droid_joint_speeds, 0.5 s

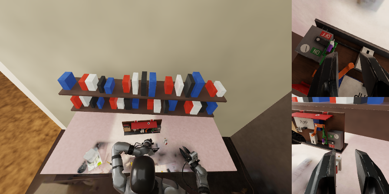R joints 47 -68 -32 -16 79 -18 42, 236 -267 183, 85 53 -4, 53 -85 -1, 23. L joints -98 36 -92 -26 40 42 -71, 319 -26 96, 67 -17 -72, -21 89 -41, 27. Camera -69 12 1021, 70 1 -72, 4 -100 3

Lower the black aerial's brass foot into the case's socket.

[0.00, 0.00, 0.00, 0.00, 0.00, 0.00, 0.00, 0.69, 0.22, 0.19, 0.26, -0.30, -0.15, 0.25, 0.02, 0.65]
